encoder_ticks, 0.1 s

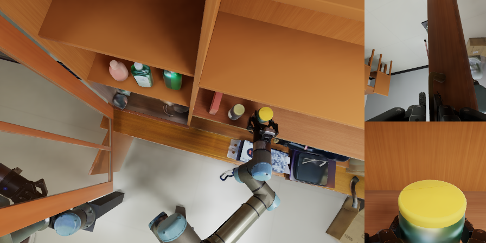R joints 51 -74 87 -163 -57 163, 755 -553 858, 90 -4 -43, -4 -100 0, 69. L joints 85 -100 57 -14 -141 132, 197 212 1062, -42 -74 -53, 87 -50 0, 12. Camera 444 -223 1919, 18 4 -98, 22 -98 0
2632,1209,3043,188,1395,3902,69,3014,912,2697,1893,448,3549,12

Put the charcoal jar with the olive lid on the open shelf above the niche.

2632,1212,3053,174,1396,3902,29,3014,912,2697,1893,448,3549,12
